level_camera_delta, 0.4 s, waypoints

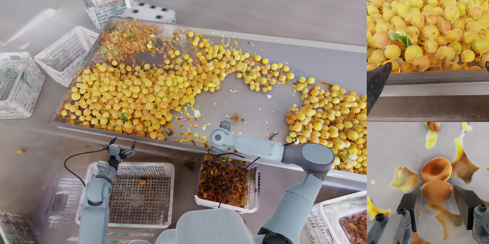R 202 1080 496, 18 91 38, 90 0 -43, 39. L -310 970 459, 19 29 94, 98 2 -20, 101. Camera 1492, -1 87 50, 100 1 0

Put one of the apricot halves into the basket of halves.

R500500500500500500483
